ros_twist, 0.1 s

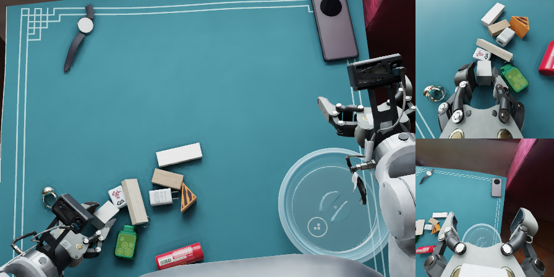R 461 -251 284, 82 10 -56, 14 -99 3, 121. L 321 203 30, 61 -58 -53, -69 -72 0, 32. Camera 185 6 1092, 25 -2 -97, -7 -100 0

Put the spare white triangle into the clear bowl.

right_twist: {linear: {x: 0.000, y: 0.000, z: 0.000}, angular: {x: 0.00, y: 0.00, z: 0.00}}
right_gripper: {position: 0.121}
left_twist: {linear: {x: -0.002, y: 0.000, z: 0.029}, angular: {x: 0.00, y: 0.00, z: 0.00}}
left_gripper: {position: 0.000}
